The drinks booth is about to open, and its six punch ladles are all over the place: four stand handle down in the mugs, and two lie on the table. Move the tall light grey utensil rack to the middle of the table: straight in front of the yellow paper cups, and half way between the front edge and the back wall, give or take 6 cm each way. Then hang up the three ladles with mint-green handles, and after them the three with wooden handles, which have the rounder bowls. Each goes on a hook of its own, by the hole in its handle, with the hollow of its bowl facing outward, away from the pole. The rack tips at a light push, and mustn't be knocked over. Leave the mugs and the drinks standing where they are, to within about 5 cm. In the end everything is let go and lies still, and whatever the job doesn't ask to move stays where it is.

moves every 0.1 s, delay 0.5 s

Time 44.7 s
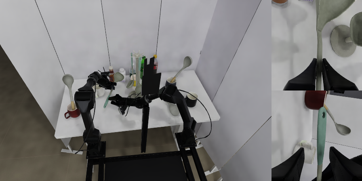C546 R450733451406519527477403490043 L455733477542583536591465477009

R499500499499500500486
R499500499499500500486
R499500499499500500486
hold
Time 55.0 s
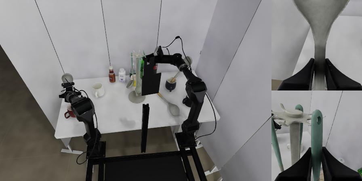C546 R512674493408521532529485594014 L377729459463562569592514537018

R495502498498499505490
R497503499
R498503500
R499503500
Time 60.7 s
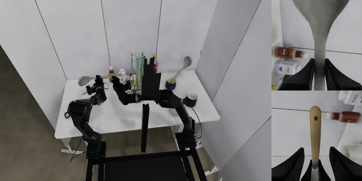C546 R457704472458509590510599495043 L432706480479509597492401507018

R493501522504503502500
R492502525503503501500
R492502522
R493501519
R494501511500499500460
R494503504499498499460
R495504500499498499471
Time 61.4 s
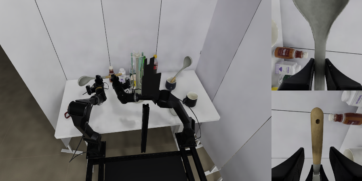C546 R456704477460505592509600498043 L432706480479509597492401507018

R496502499499498500480
R496502499499498500480
R496502499499498500480
R496502499
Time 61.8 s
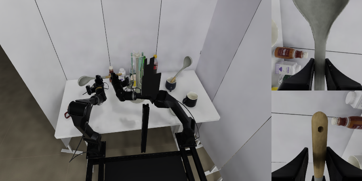C546 R454703483462503593508600500025 L432706480479509597492401507018

R497502499
R498502500
R498501499
R498501499
R498501499
hold
L501500500500500501527
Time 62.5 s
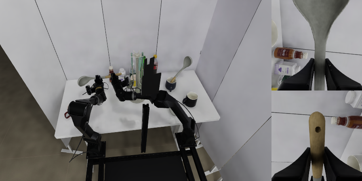C546 R454704483462503592508600500021 L432706480478509597492401507018

L501500500500500501527
L501500500500500500521
R504496501
R506494502
R505494502
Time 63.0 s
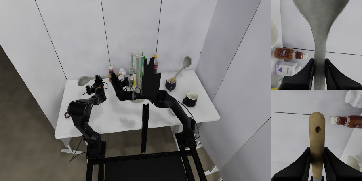C546 R454704483462504592508600499021 L432706480478509597492401507020

R505495501
R504495501
R502496500
R501496500 L502499487
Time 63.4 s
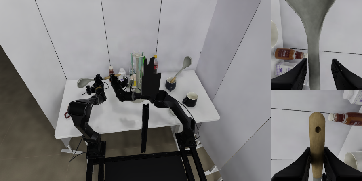C546 R452706483459506591510600498021 L432706480478509597494400507043

R501497500 L504498474
R500491498504498495490 L505499458497504505500
R499485496508497490490 L504500450495507510500
R498476493515495481490 L504504450491513520500
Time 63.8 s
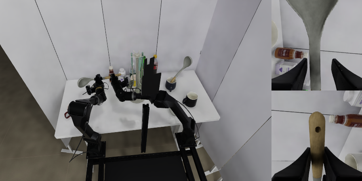C546 R453705483461505592510600499021 L432706480478509597493401507043

R496470491519493474490 L505509453488518527500
R495466488523492469490 L504513456486519534500
R494463486526491466490 L503514457486519538500
R494463485527492466490 L501515457487517540500
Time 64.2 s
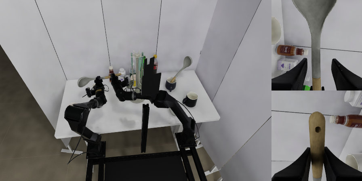C546 R453704483461504592510599500021 L434704471480508598494400507043

R494464485528492465490 L499515456487515541500
R495465486529494466490 L497516456486512541500
R496466487530495466490 L495517455485511541500
R497466486530496467490 L492515454485509541500
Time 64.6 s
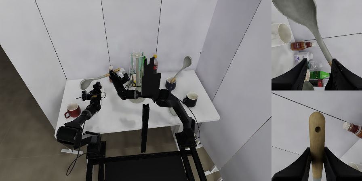C546 R454694481455495589533592522021 L435705456494515599522404516043

R498467486531497467490 L489513453485508541500
R500468486531498467490 L486511450485507541500
R502469487532499467490 L483511448484507541500
R504471487532500468490 L481510447485506538500
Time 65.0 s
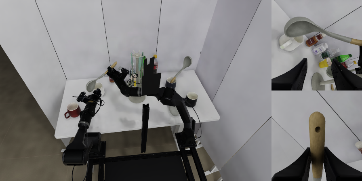C546 R453681477444484581557564552021 L434707441500527596562424521043

R506472488532500468490 L480510446486506536500
R508473490532501468490 L483508454488505529500
R511474492533502469490 L486506461491504523500
R516475495533504469490 L491504476494502514500
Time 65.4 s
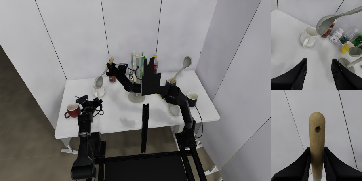C546 R454668473435477572569522569021 L431710426495541591590462523043

R521476497532505469490 L495503487497501507500
R528477501531507468490 L498501494498500503500
R534478503530508467490 L498500497
R547481507527509465490 L498500497
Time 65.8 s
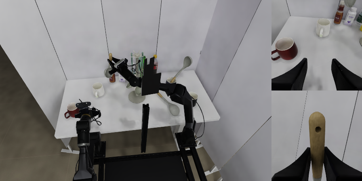C546 R458657471426473562568475569021 L426712410483550585598499519043

R558483510524509464490 L499500497
R572492513512509467490 L499500498
R580501514501509470490
R579514512484507480490
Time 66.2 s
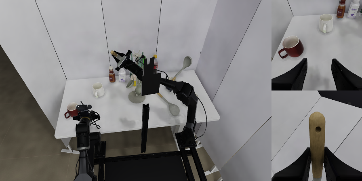C546 R466646471421475556556433549021 L424713406481551584598508517043

R576524509472506489490
R560529504463503500490
R547530499460502507490
R534530496459501512490
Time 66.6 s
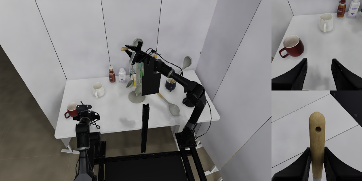C546 R487638475420490559531409526021 L424713405481552583598509517043

R528530495459502514490
R523529494459502515490
R520529493459501515490
R515529491460500515490
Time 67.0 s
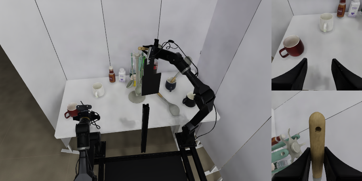C546 R513645480426518565522415548021 L424713405481552583598509517043

R511530491460499514490
R501529495466497512490
R494528500471496509490
R484522505482496506490
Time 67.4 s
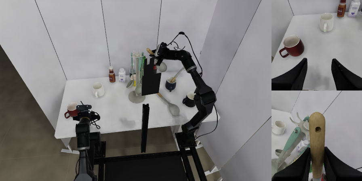C546 R524656479426537556534449579021 L424713405480552583598509518043

R478519508490497503490
R482512507495498502490
R488507505497498502490
R494505505
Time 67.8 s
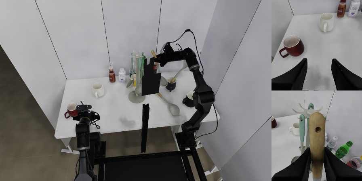C546 R529664476422547541540487591021 L424713405480552583598509518043

R495505504
R495505504
R495504504
R496503503
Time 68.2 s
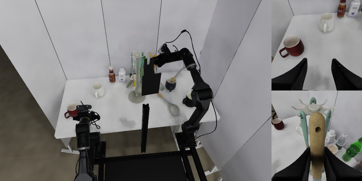C546 R525669476420549534538498592021 L424713405480552583598509518043

R497500501
R498498500
R499498500
hold
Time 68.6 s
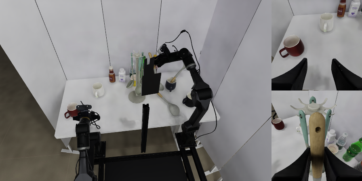C546 R525670477420550534538499592021 L424713405480552583598509518043

hold
hold
hold
R495502501
